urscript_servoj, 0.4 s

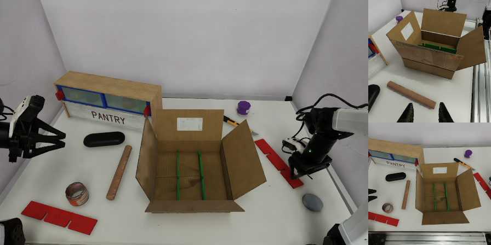R joints -4 94 58 -54 -1 -25, 272 -410 52, -1 2 -100, -36 93 2, 63. L joints 11 58 59 -76 64 71, 188 282 274, 30 -86 -42, -94 -34 1, 29. Camera -183 -18 678, 74 0 -67, 2 -100 2
servoj([-0.0648, 1.6476, 1.0121, -0.9395, -0.0239, -0.4312]) # right
rq_move(84) # right
servoj([0.2004, 1.0045, 1.0269, -1.3201, 1.1224, 1.2472]) # left
rq_move(178) # left

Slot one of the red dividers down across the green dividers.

servoj([-0.0507, 1.6533, 0.9638, -0.8748, -0.0123, -0.4282]) # right
servoj([0.2004, 1.0045, 1.0269, -1.3201, 1.1173, 1.2472]) # left
rq_move(175) # left
